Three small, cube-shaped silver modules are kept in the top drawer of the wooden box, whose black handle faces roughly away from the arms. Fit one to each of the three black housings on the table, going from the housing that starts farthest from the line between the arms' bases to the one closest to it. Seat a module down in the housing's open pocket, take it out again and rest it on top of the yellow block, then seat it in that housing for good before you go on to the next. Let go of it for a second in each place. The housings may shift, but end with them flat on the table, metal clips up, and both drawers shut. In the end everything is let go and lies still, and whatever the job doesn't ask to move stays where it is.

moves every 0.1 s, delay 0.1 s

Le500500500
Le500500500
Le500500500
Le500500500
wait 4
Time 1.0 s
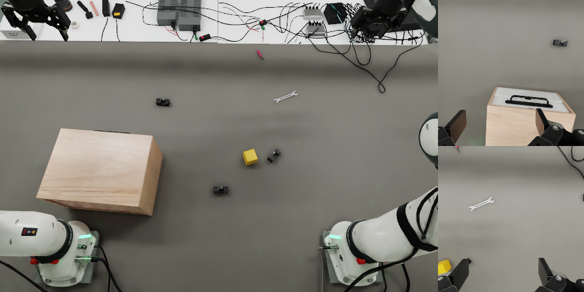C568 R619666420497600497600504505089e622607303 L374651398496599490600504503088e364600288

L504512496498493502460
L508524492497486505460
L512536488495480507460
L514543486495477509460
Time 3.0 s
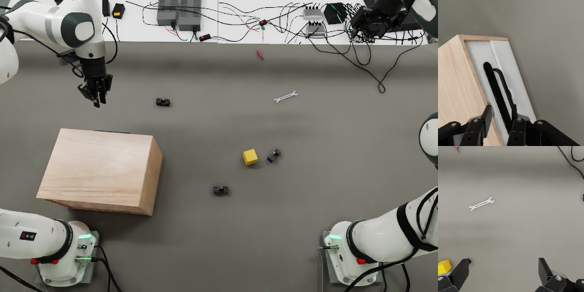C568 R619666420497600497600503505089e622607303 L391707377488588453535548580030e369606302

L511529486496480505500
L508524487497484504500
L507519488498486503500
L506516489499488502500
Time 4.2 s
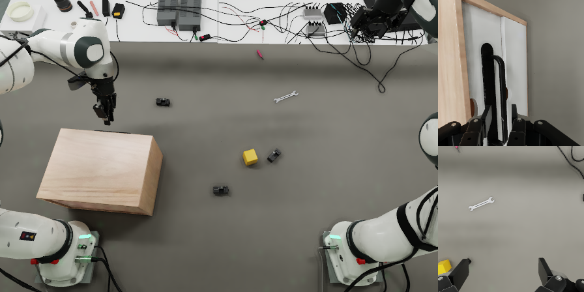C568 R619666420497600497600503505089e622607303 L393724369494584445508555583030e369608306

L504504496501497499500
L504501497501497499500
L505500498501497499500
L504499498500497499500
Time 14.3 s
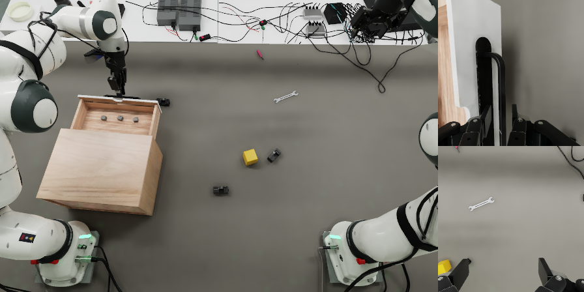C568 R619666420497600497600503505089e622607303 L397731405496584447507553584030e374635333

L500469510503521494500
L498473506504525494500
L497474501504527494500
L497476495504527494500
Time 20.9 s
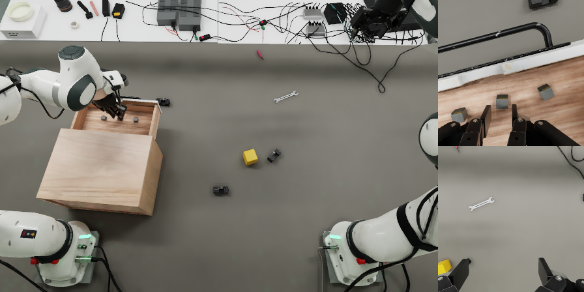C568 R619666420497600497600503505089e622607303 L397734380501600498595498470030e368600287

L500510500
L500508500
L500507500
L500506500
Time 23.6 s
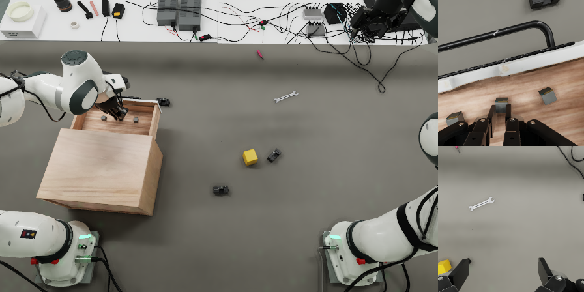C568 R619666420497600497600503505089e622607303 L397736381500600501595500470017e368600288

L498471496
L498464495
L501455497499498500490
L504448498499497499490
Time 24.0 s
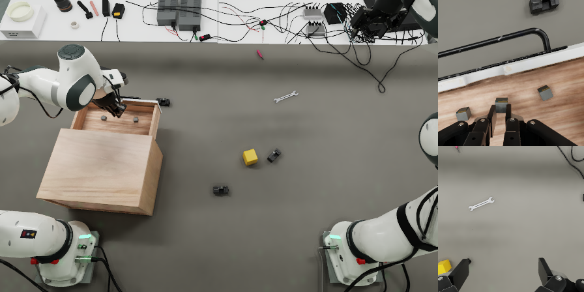C568 R619666420497600497600503505089e622607303 L396730381499600501595501470017e368599284

L515445508498496498490
L526445517498495498490
L536459524498495497490
L543475529498495497490
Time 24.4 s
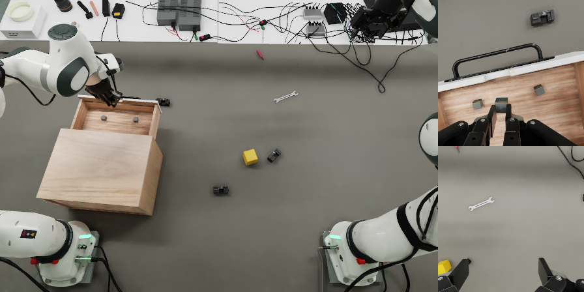C568 R619666420497600497600504505089e622607303 L398713385498600502596503473017e368598279

L546490531497496497490
L536502524496497497490
L534509527495498498490
L534512530496498499490
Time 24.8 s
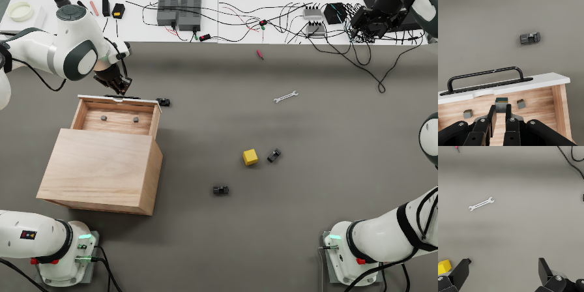C568 R619666420497600497600504505089e622607303 L408707393500600503597501477017e369600284

L538511534497497500490
L532508526497498500490
L532515525497498500490
L531522525497498500490
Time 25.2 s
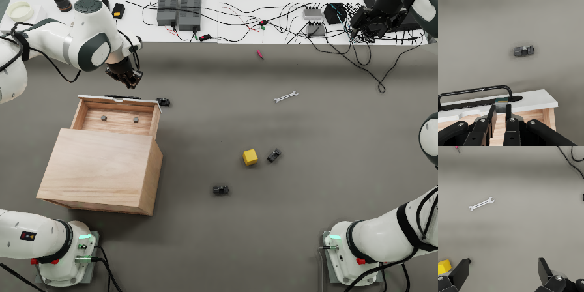C568 R619666420497600497600504505089e622607303 L417710402500600502598501480017e371604296

L533527527497497500490
L532537525497497499490
L529544523497497499490
L526549521498497499490
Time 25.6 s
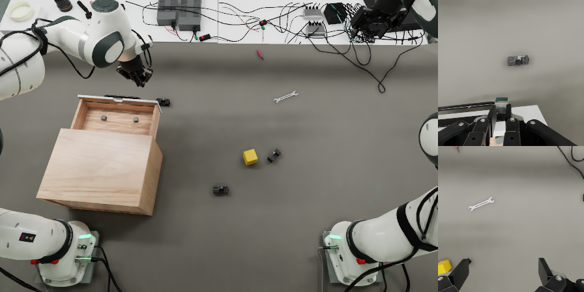C568 R619666420497600497600504505089e622607303 L422716407499600501599501483017e373608304

L519537516
L517538513
L515538512500498500490
L514538510500498500490
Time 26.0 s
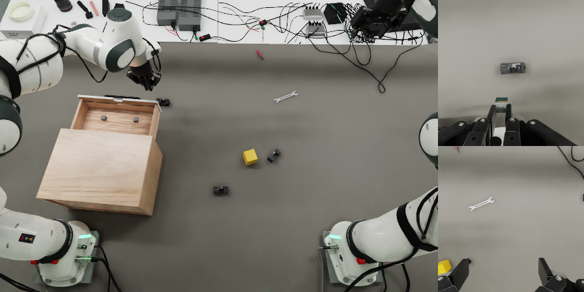C568 R619666420497600497600504505089e622607303 L427728411500600500599500486017e375614313

L514544510500497500490
L514547510499497500490
L513539509
L512537509
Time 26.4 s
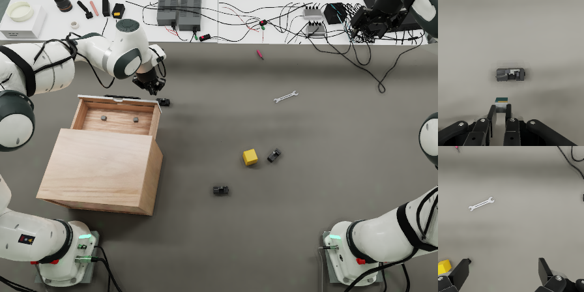C568 R619666420497600497600504505089e622607303 L429739413500600500599500489017e377619318

L511532509
L510528508501499499490
L509520506
L508518504
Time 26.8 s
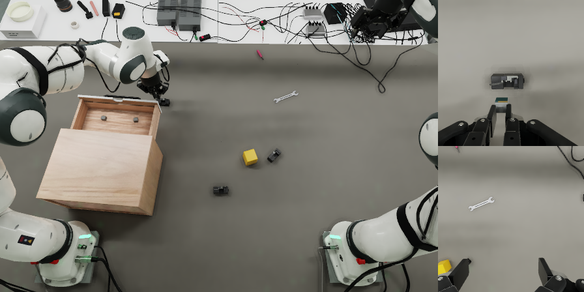C568 R619666420497600497600504505089e622607303 L430748415500600500599500490017e379624323

L507516503
L506515503
L506516503
L506514503
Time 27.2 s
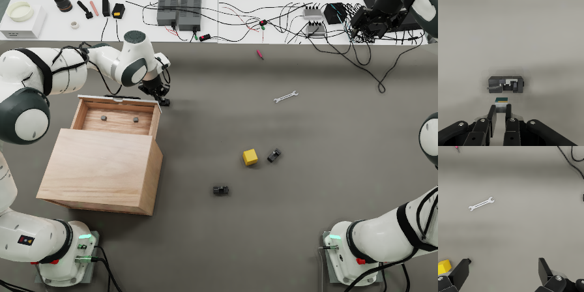C568 R619666420497600497600504505089e622607303 L430751415501600500600499490017e379625324

L507514503
L507514503
L507514503
L506512502
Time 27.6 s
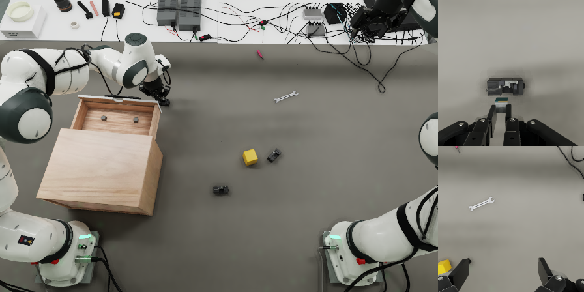C568 R619666420497600497600504505089e622607303 L431754415501600500600499490017e380626325

L506510502
L505507502
L505506502
L505505502
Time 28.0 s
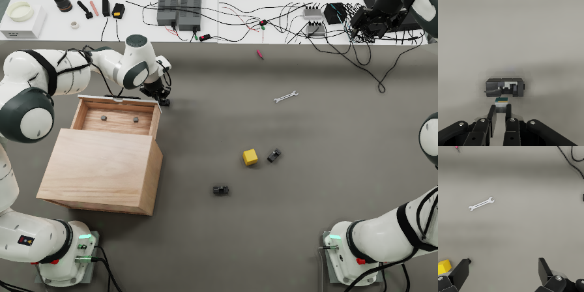C568 R619666420497600497600504505089e622607303 L431755415501600500600499490017e380627326

L506505502
L505505502
L504504502
L502503501
hold
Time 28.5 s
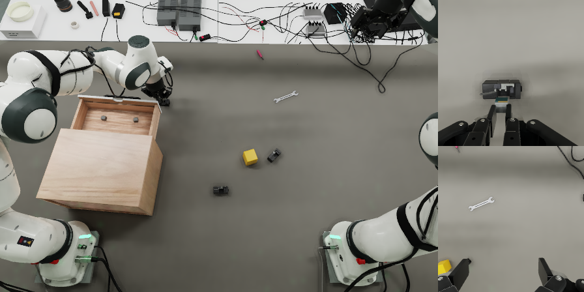C568 R619666420497600497600504505089e622607303 L432757415500600500599500490017e381628326

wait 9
L500500499
L500501500
L500503501
L501504501
L501506501
L501507501
L501508501
L501509501
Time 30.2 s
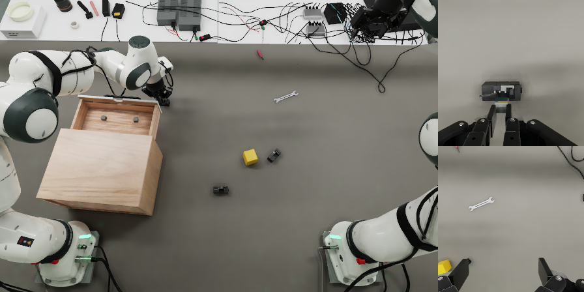C568 R619666420497600497600504505089e622607303 L432757416500600500600500490017e381629327

L501508502
L501507502
L501506502
L501505502
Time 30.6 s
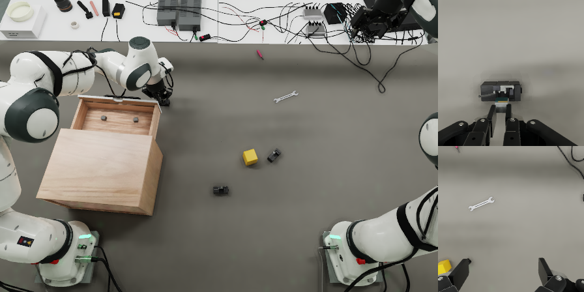C568 R619666420497600497600504505089e622607303 L432758416500600500600500490017e381629327

L501504503
L500504502
L500503502
L500502502
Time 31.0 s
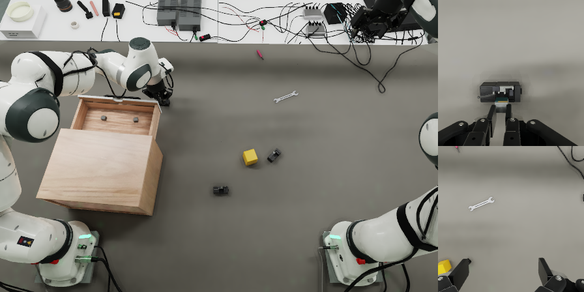C568 R619666420497600497600504505089e622607303 L432759416501600500600499490017e381630327

L500500502
hold
hold
hold
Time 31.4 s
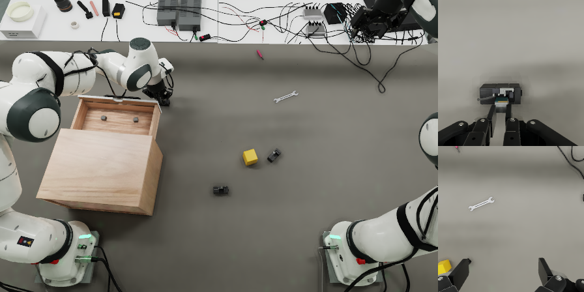C568 R619666420497600497600504505089e622607303 L432760416501600500600499490017e381630328

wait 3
L500502499
L500503500
L500505500
L501506500
L501506501
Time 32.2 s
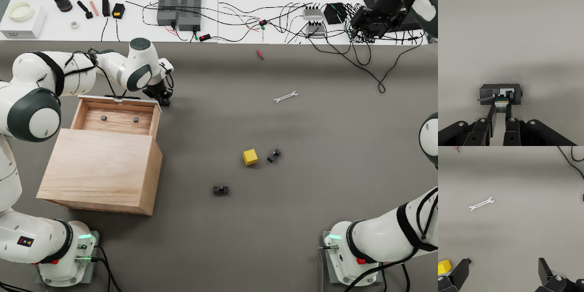C568 R619666420497600497600504505089e622607303 L432760416500600500600500490017e381630328

L501506502
L502505503
L502505504
L502504504
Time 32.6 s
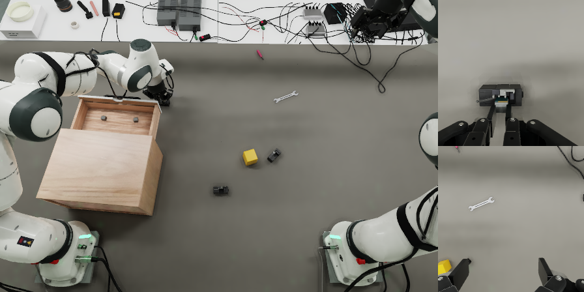C568 R619666420497600497600504505089e622607303 L432762416500600500600500490017e382631329

L502504504
L502503503
L502502503
L502501502
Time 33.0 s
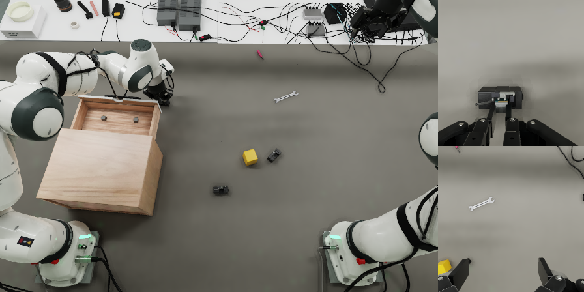C568 R619666420497600497600504505089e622607303 L432763417500600499600500490017e382632329

L502500502
L502500501
hold
hold
hold
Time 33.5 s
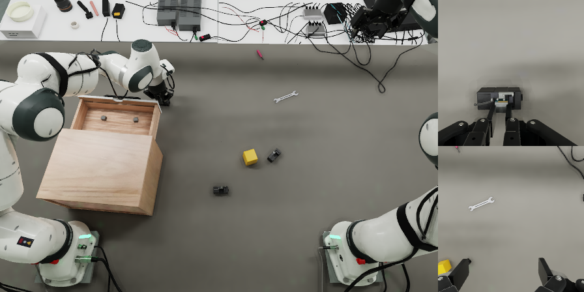C568 R619666420497600497600504505089e622607303 L433763417500600500599500490017e382632329

hold
hold
L499500500499500500514
L499500500499500500514
L499500500499500500514
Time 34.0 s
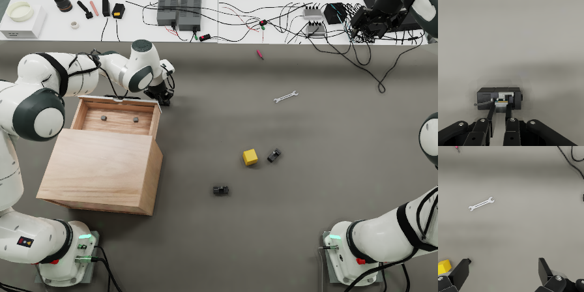C568 R619666420497600497600504505089e622607303 L433763417500600500600500490019e382633329

L499500499499500500508
hold
hold
hold
hold
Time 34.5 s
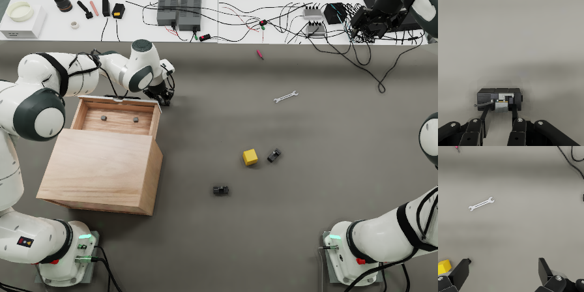C568 R619666420497600497600504505089e622607303 L433763417500600500600500490030e382633329

hold
hold
hold
hold
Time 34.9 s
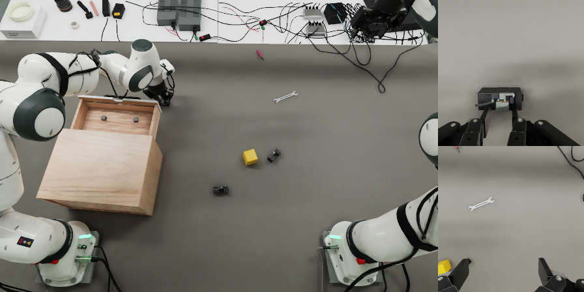C568 R619666420497600497600504505089e622607303 L432763417500600500600500490030e382633329

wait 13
L501502499
L501503499
L501503499
L501503499
L501502499
L501502500
hold
hold
hold
hold
L500501500501500500469
L500501500501500500469
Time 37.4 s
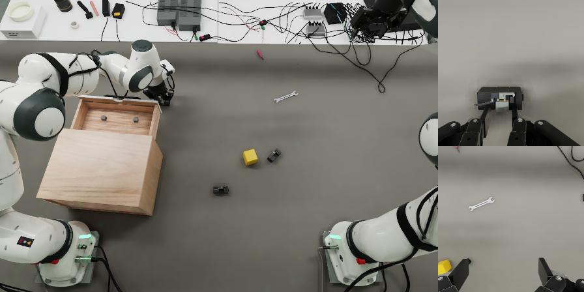C568 R619666420497600497600504505089e622607303 L432763417500600499600500490030e382633330

L500501500501500500470
L500501499500500500483
L500501499500500500483
L500501499500500500483
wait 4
L500496498
L499491496
L499485495
L499479494
L498473494
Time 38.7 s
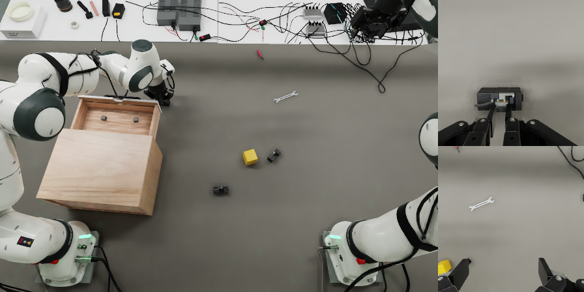C568 R619666420497600497600504505089e622607303 L433763417500600500600500490016e382633329

L497469494
L496467493
L495467492
L500465488
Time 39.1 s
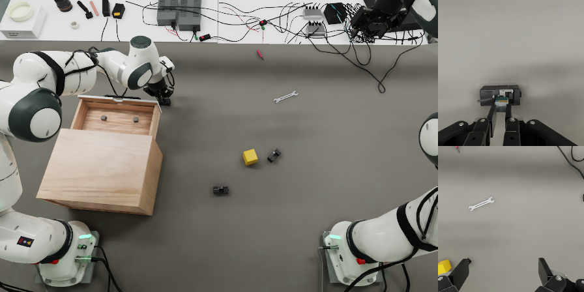C568 R619666420497600497600504505089e622607303 L433757418501600501599499490016e382630327

L505463485
L517467479
L527471474
L524478476
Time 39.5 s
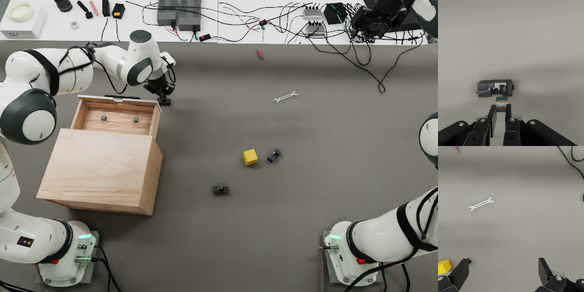C568 R619666420497600497600504505089e622607303 L437751416502600501599498489016e382627325

L528484474499498502490
L530487473499497502490
L532488472499497502490
L535488471499497503490
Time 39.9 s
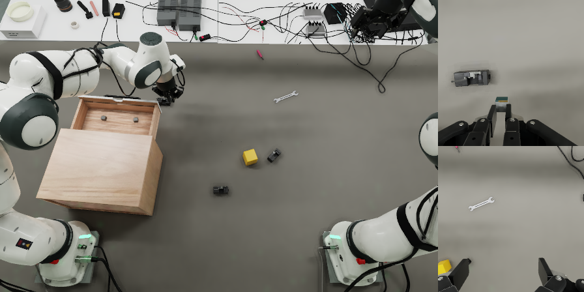C568 R619666420497600497600504505089e622607303 L448748410502600500599498487016e385626322

L536488472499497503490
L536488473499497503490
L525488482500497503490
L525488483500497503490
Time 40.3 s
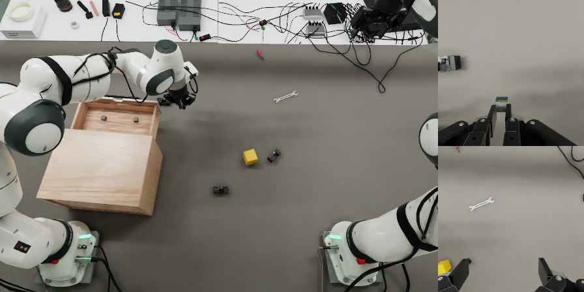C568 R619666420497600497600504505089e622607303 L460748401502600500599497487016e390626320

L526488484500496503490
L532488481500496503490
L525489486500497503490
L528490485501497503490
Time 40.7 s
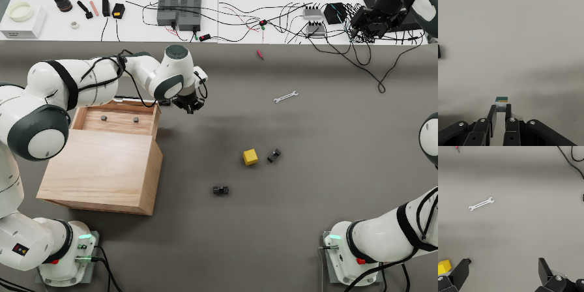C568 R619666420497600497600504505089e622607303 L469747395503600499599497487016e393626318

L529492484501497503490
L534493482501497503490
L526494487500497503490
L528494486501497504490
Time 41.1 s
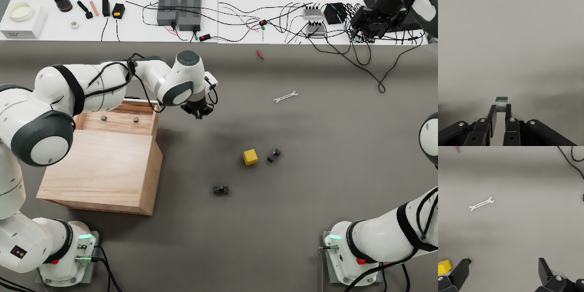C568 R619666420497600497600504505089e622607303 L480746387503600499599497487016e397626316

L529494485501497504490
L533494482501497503490
L526494487501498503490
L527494486502498504490
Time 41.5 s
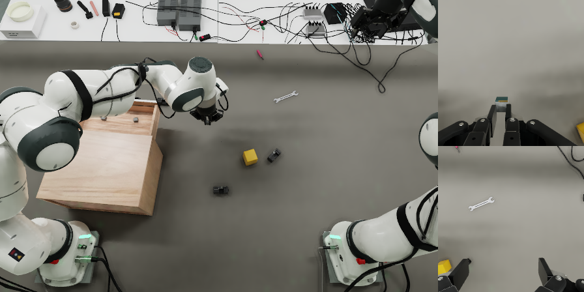C568 R619666420497600497600504505089e622607303 L488746381503600498599497488016e401627315

L528494486502497504490
L532494483502497504490
L525494488502497504490
L527495487502498504490
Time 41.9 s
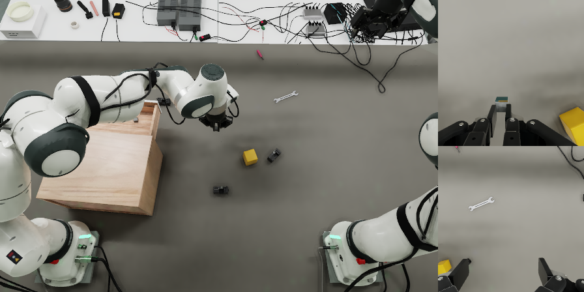C568 R619666420497600497600504505089e622607303 L499745372503600497599496488016e405629313

L528495487503498504490
L532494485503498504490
L525494490503497504490
L527494489503497504490
